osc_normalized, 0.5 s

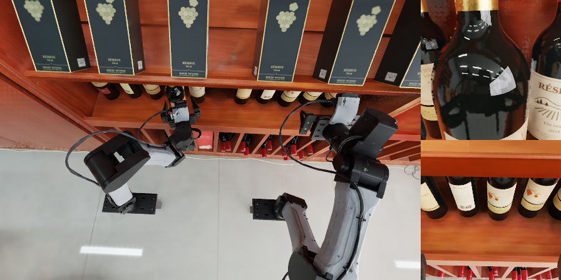R 277 -338 305, 84 3 -55, 3 -100 -1, 98. L 377 119 164, 96 26 1, 26 -96 2, 97. Camera -10 -14 837, 33 0 -94, 5 -100 1

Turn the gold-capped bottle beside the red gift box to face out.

[0.000, 0.000, 0.000, 0.000, 0.000, 0.000, -1.00, 0.131, -0.019, 0.006, 0.006, 0.005, 0.409, -0.99]
